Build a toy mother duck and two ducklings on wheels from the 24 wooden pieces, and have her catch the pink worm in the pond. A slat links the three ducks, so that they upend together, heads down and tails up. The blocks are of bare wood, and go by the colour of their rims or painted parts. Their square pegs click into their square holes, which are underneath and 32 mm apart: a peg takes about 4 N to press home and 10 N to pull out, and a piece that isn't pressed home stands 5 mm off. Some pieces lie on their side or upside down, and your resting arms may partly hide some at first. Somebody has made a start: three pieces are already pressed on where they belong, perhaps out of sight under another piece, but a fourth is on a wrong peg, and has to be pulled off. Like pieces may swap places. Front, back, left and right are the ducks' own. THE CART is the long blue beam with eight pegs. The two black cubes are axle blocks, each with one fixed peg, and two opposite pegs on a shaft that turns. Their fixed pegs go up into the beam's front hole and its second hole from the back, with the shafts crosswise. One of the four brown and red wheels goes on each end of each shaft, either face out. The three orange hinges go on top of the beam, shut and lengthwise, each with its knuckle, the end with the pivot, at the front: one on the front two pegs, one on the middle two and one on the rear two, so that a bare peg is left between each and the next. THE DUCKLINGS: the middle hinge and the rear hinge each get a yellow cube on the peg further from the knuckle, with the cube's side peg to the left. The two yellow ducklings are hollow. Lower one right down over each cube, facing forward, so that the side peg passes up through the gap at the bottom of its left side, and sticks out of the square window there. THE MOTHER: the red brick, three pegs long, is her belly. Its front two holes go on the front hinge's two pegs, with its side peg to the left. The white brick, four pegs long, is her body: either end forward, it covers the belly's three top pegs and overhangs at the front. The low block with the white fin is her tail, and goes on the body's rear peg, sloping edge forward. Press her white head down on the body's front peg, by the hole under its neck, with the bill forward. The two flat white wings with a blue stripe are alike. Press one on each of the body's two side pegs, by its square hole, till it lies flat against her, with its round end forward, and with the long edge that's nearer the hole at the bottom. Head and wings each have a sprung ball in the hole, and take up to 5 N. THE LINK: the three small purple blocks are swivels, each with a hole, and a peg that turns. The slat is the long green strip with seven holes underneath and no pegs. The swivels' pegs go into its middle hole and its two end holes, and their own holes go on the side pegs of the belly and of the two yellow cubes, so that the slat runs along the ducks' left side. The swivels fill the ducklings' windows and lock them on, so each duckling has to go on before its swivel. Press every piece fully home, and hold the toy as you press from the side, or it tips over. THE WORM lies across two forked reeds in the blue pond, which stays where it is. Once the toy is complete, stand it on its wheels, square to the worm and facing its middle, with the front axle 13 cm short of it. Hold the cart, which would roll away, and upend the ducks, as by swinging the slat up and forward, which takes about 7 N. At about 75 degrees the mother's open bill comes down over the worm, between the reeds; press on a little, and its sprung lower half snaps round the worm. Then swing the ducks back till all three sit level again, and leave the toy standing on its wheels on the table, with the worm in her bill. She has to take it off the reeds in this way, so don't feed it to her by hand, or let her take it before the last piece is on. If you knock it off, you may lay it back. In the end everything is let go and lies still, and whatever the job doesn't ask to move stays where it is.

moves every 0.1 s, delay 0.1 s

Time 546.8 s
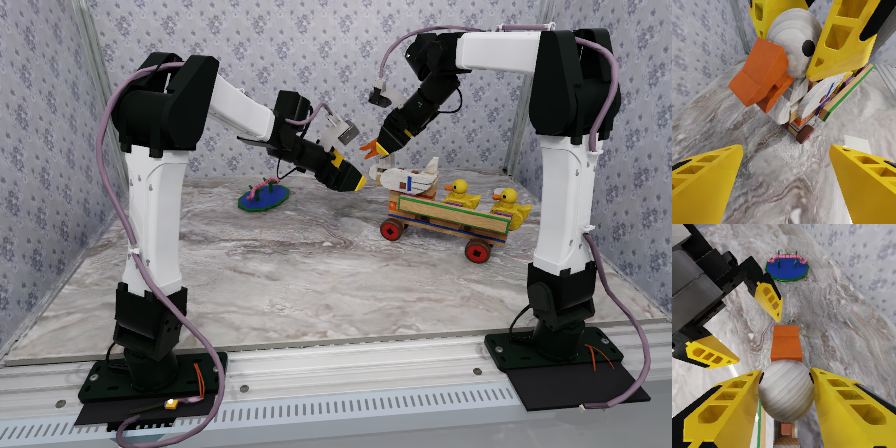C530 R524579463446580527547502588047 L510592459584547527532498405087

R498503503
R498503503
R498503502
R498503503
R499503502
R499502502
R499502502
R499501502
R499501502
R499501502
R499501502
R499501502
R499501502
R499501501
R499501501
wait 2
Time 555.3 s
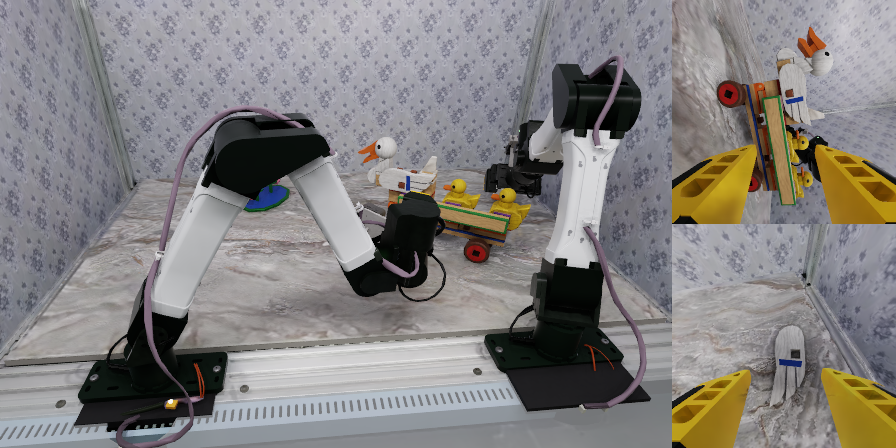C530 R610617496513559580598502483071 L534598423519503598515401500059

R508507522512503496500 L520515516500493490500
R508493521511503496500 L517515518500495495500
R507485517510503496500 L515515519500497498500
R505482514508503497500 L508515522500497501500
R505483513507503497500 L504515524499497503500
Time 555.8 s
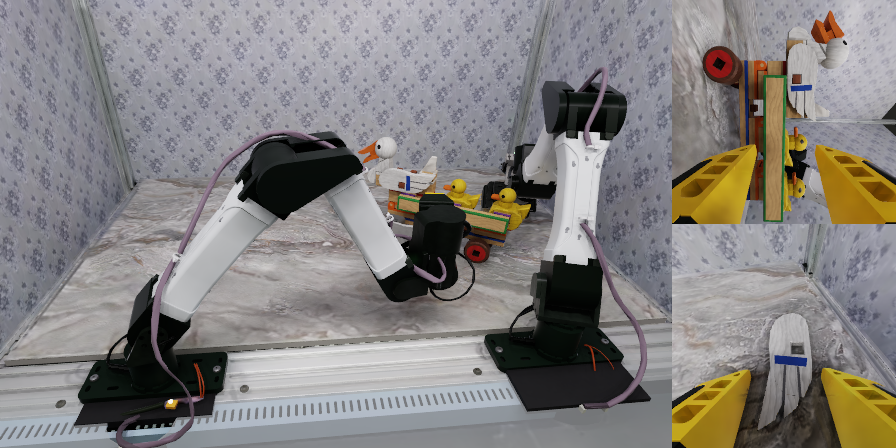C530 R611629498514555582598502482071 L544600427513499599496400499059

R505485512506503497500 L502513517499498504500
R505485512506503497500 L502512510499499504500
R505487510505503498500 L503513505499501505500
R504490507504502499500 L503514504499501505500
R501495503 L503514504499501505500
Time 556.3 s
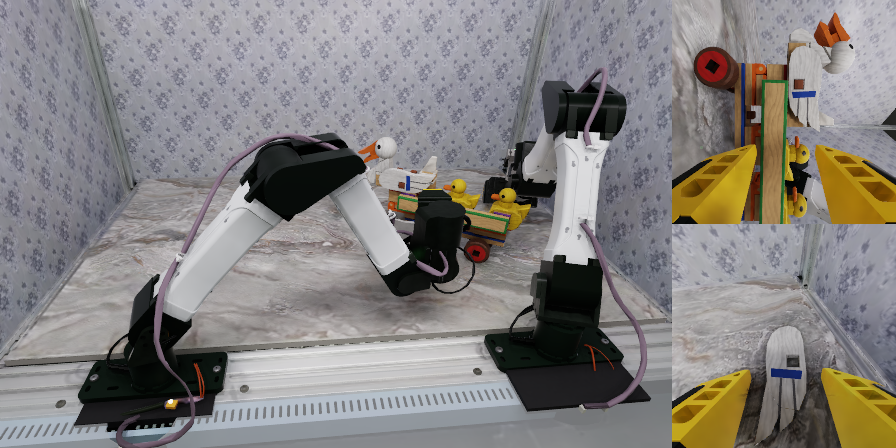C530 R612625500517550585598500480071 L544600432509498600495400499059

L502514504499500505500
L502512503499500504500
L501507503499500503500
L500501502
hold
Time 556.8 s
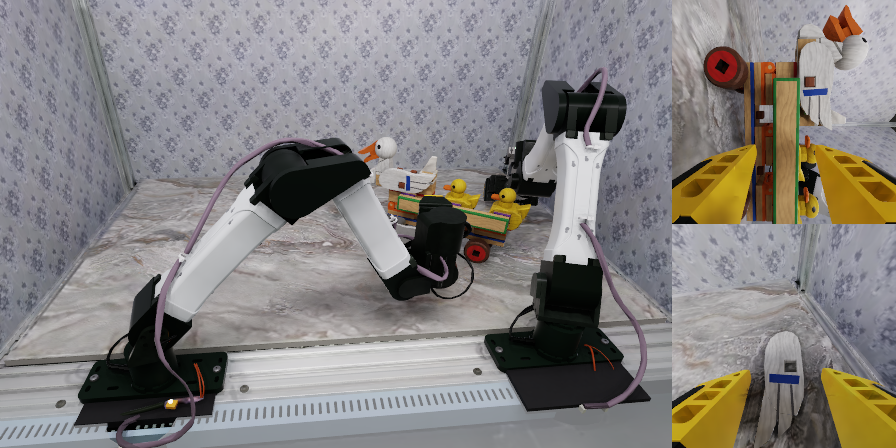C530 R613624501518549585598500479071 L545604433510500599498400500059

hold
hold
hold
L500498500
L500498500
L500498500
L500498500
L500498500
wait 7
R501503506 L501498507
R502504511 L501498513
R502504511 L501499513
